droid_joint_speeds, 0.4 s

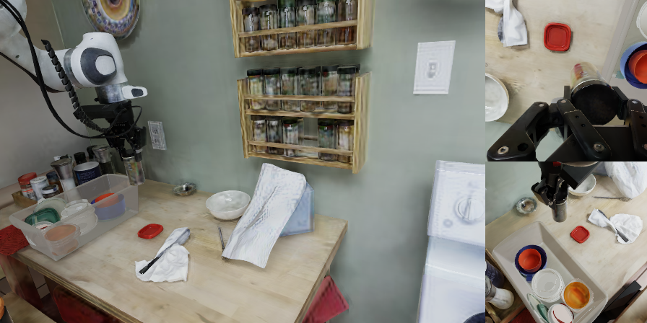R joints -3 -3 21 -127 -1 126 7, 496 163 223, 1 -2 -100, -19 98 -2, 50. Camera -62 -609 514, 78 52 -35, 53 -85 -9

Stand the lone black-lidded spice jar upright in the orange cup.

[0.15, 0.10, 0.13, 0.11, -0.05, -0.03, 0.31, 0.89]
